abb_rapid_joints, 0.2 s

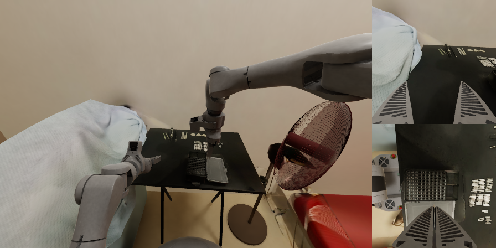R joints 32 -21 -113 -83 45 -59 49, 437 -86 106, 10 -1 -100, 99 -11 10, 2. L joints 81 -1 2 -136 1 67 1, 441 216 83, 84 0 -54, 0 -100 0, 119. Base. Camera -117 25 598, 86 0 -50, 0 -100 0
T_ROB_R: MoveAbsJ [31.6,-21.3,-113.2,-82.9,44.7,-58.8,49.3], vmax, fine, tool0;
T_ROB_R: g_MoveTo 1.9;
T_ROB_L: MoveAbsJ [81.5,-1.3,1.9,-135.6,1.4,66.8,0.9], vmax, fine, tool0;
T_ROB_L: g_MoveTo 118.6;
Set_base [0.0,0.0,0.0];

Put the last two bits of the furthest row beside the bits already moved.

T_ROB_R: MoveAbsJ [31.6,-22.5,-113.5,-83.8,43.9,-57.8,48.1], vmax, fine, tool0;
T_ROB_R: g_MoveTo 0.0;
Set_base [-0.1,0.0,0.0];
